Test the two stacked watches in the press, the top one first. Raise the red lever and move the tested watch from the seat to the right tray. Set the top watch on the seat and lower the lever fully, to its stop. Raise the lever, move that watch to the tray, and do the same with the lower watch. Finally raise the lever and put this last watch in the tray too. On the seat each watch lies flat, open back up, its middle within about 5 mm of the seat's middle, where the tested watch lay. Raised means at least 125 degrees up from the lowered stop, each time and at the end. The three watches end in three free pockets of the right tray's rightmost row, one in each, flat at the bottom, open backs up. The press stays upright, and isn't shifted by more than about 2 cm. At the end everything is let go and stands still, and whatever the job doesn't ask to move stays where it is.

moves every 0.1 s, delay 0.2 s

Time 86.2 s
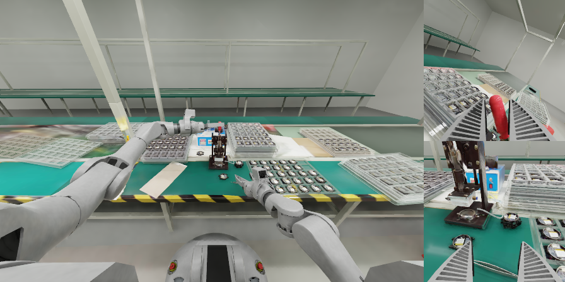C529 R540629383484543589598499519073e573602226 L515574429592508539538453420035e420558313 E500530

R468508505
R479505505
R491502504
R498500502
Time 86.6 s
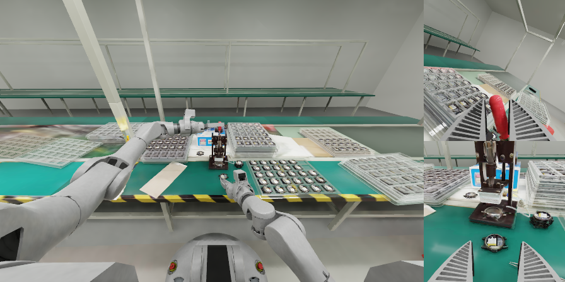C529 R522633383482543588598499521073e566604229 L515574429592508539538453420035e420558313 E500530

R502499502
R501499501
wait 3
R500503507501499500494
R499507513500498500494
R499512520
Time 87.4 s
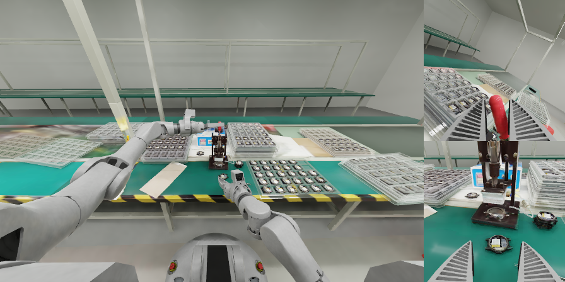C529 R520634384482543589598499520071e565604230 L515574429592508539538453420035e420558313 E500530

R499514526500498500500
R498515521
R500515516
R499514509
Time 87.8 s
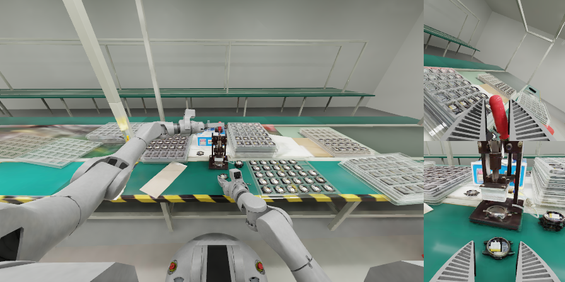C529 R519639391480543588597499523066e565605236 L515574429592508539538453420035e420558313 E500530

R498512504
R498506501
R499502500
hold
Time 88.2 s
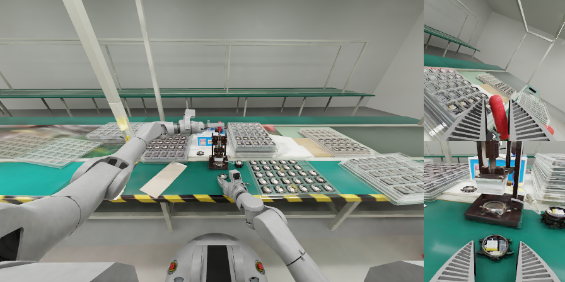C529 R520645395480543588597499523066e564605239 L515574429592508539538453420035e420558313 E500530

hold
hold
R498500500500499500479
R498500500500499500479
R499500500500499500492
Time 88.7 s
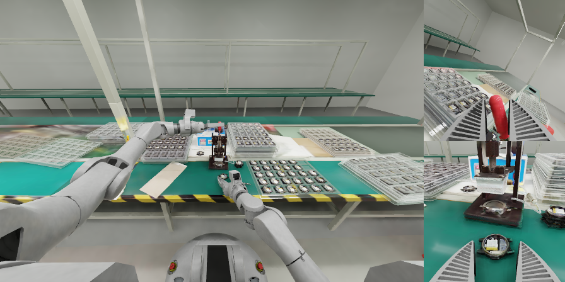C529 R519645395479543588597499523060e564605239 L515574429592508539538453420035e420558313 E500530

R499500499500500500492
R499500500500500500492
hold
R500490500
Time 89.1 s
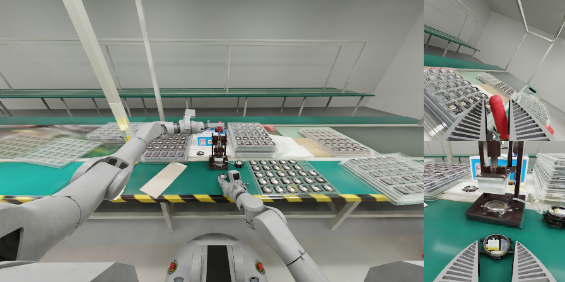C529 R519645395479543588597499524053e565605239 L515574429592508539538453420035e420558313 E500530

R500481500
R499470502501502501490
R498465503501504501490
R489474508502510501490
